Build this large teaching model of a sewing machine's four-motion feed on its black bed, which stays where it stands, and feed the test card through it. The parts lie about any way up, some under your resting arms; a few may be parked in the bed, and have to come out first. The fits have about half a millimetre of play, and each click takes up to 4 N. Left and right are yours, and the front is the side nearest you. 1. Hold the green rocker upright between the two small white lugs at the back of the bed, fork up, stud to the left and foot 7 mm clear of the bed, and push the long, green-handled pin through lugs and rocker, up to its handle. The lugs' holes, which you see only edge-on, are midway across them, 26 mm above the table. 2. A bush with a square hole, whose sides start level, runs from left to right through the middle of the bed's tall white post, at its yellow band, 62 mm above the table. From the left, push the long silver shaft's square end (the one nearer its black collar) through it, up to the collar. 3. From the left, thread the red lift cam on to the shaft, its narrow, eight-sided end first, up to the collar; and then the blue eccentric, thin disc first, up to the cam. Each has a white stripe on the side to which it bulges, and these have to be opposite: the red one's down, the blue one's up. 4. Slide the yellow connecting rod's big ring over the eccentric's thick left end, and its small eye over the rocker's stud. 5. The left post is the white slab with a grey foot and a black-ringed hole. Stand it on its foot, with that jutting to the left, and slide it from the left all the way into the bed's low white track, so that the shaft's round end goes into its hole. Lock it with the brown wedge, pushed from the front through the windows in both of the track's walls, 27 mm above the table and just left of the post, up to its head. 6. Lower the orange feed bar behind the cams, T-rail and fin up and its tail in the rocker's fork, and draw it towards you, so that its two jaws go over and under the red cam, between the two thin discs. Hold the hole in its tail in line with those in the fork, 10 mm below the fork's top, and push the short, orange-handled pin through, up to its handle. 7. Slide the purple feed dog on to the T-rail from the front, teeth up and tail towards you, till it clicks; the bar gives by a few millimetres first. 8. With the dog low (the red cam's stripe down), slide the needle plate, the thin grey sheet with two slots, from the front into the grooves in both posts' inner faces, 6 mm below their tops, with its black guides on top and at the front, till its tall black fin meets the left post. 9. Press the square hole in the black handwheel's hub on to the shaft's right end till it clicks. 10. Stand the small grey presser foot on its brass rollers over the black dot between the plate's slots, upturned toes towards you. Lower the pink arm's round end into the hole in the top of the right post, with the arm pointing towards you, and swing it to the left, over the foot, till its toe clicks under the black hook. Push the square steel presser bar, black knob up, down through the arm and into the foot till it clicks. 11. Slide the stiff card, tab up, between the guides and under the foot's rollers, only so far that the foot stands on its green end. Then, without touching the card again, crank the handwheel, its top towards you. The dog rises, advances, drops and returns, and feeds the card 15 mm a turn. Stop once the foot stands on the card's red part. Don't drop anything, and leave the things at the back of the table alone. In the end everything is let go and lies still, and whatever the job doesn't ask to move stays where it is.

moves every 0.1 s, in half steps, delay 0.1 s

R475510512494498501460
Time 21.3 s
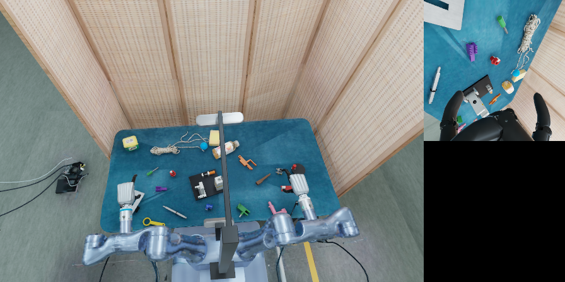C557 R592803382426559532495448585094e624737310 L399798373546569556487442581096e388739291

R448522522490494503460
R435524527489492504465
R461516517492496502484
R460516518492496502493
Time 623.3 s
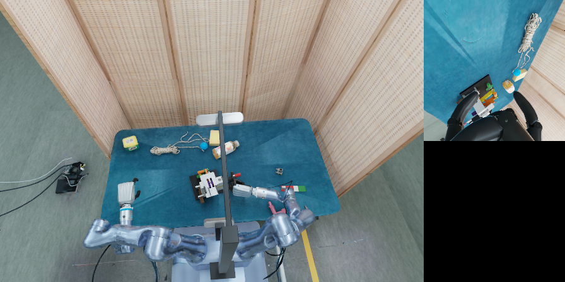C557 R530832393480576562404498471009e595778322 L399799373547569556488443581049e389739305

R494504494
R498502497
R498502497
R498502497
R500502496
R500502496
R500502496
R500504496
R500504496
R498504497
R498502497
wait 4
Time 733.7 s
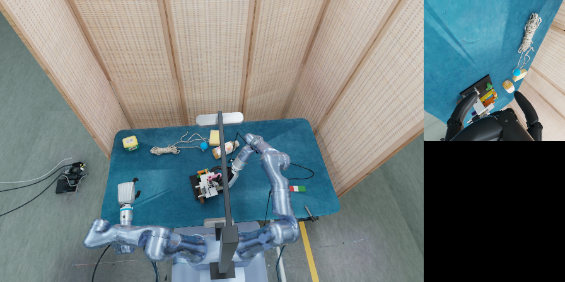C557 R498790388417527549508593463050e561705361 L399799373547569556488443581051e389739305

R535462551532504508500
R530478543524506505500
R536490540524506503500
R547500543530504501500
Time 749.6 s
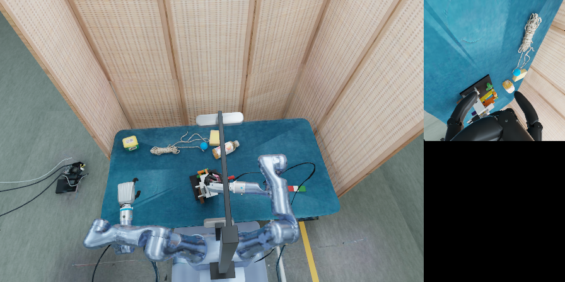C557 R495783384477553582409520462018e560713363 L399799373547569556488443581051e389739305

R496496514496510523490
R498502508497506515490
R497508506499504510490e515534503
R498510505499504510490
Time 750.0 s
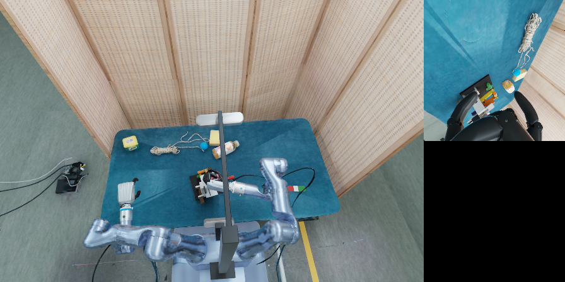C557 R494783387475551582405505468018e563723365 L399799373547569556488443581051e389739305

R497512504499502510490
R497512504499502510490
R498506501
hold
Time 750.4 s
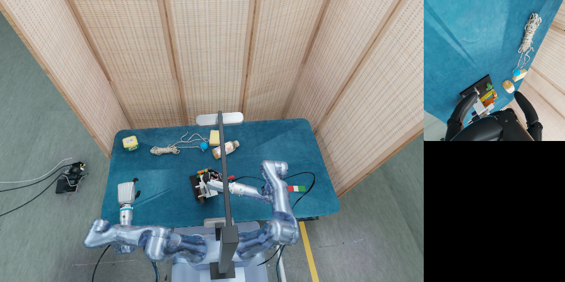C557 R494785388474550582405499470018e565730365 L399799373547569556488443581051e389739305

hold
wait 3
Re529498498
Re558502493
R502500503e571506488
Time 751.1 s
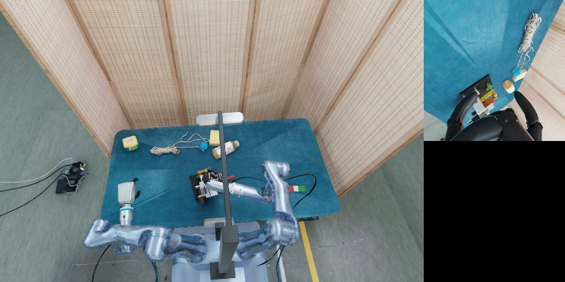C557 R494785388473550582405498469018e568731364 L399799373547569556488443581051e389739305

Re571510484
Re569516480
Re567520477
Re564524471
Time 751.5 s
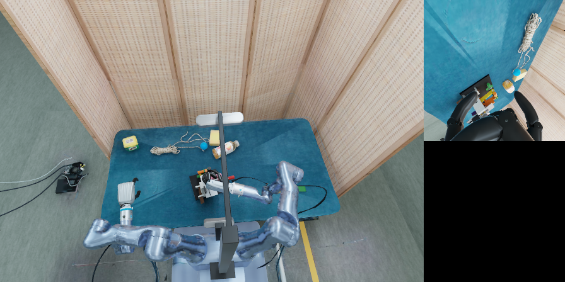C557 R493785388473550582405498470018e582734361 L399799373547569556488443581051e389739305

Re560526469
hold
hold
hold
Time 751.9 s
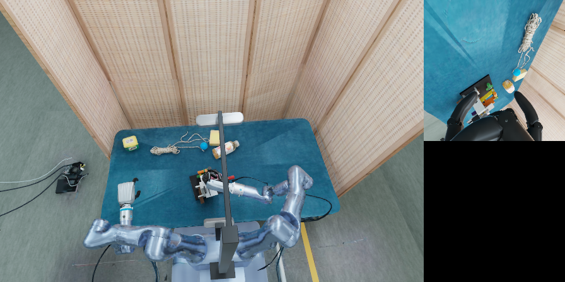C557 R494785388473550582405498470018e591738356 L399799373547569556488443581051e389739305

hold
R501506497
R500510496501500497490
R500510496
R500506496
R499502498
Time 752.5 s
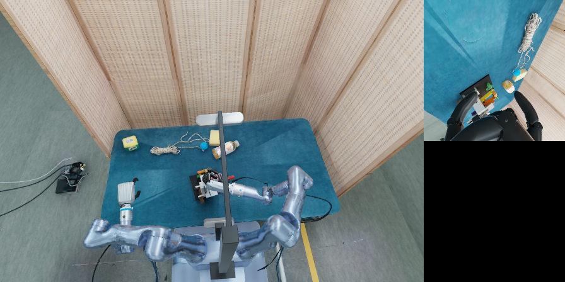C557 R494786388474550583405500470018e591739356 L399799373547569556488443581051e389739305

R499502498
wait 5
R498502497
R500500496
hold
hold
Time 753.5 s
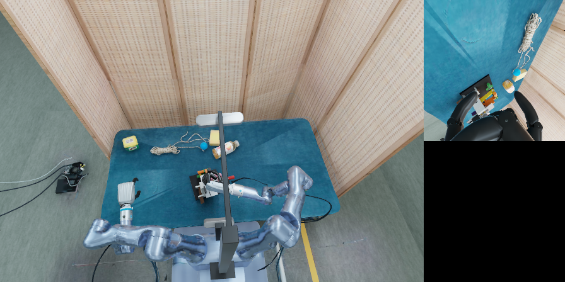C557 R493786387473550582405499469018e591739356 L399799373547569556488443581051e389739305

R502502503
R502502503
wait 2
R503500501
R504500503
hold
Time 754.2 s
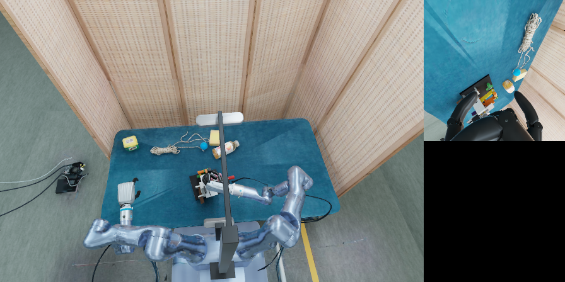C557 R494787387474550582405500470018e591739356 L399799373547569556488443581051e389739305

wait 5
R500502500
R500504500
R499508498
R499508498
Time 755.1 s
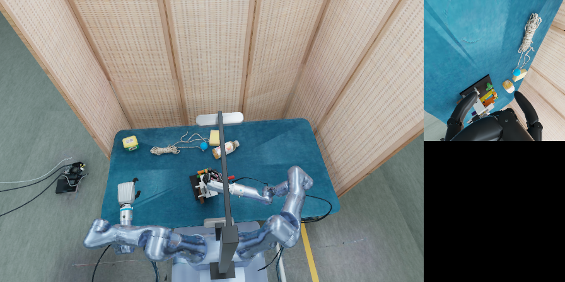C557 R494787388474550583405500470018e591739356 L399799373547569556488443581051e389739305

R499508498
R499510498
R499510498
R500512500
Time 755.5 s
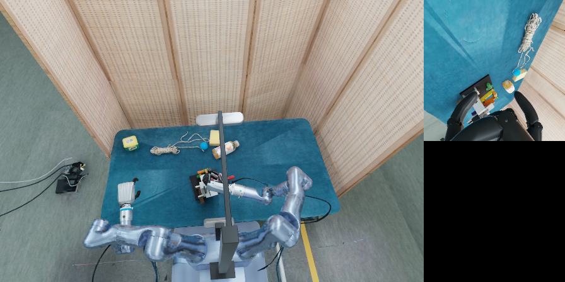C557 R494788388473550583405499470018e591740356 L399799373547569556488443581051e389739305

R500512500
R500500500500500500490
R500500500
hold
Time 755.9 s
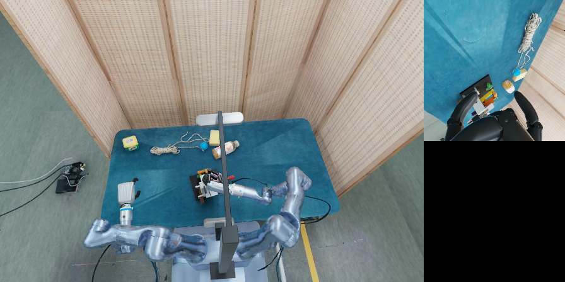C557 R494788388473549583405499469018e591741356 L399799373547569556488443581051e389739305

hold
hold
R500504500
R500508500
R499506498
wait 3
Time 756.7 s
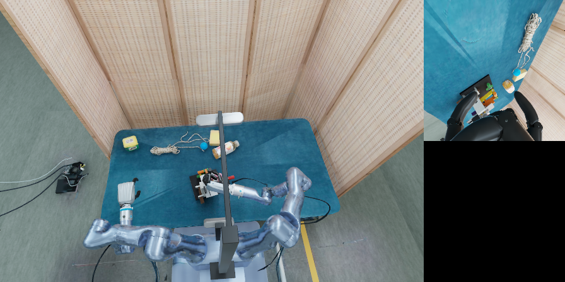C557 R494789388473549583405499470018e590742356 L399799373547569556488443581051e389739305

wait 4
R500504500
R500508500
R501510502
R500512500
R500512500
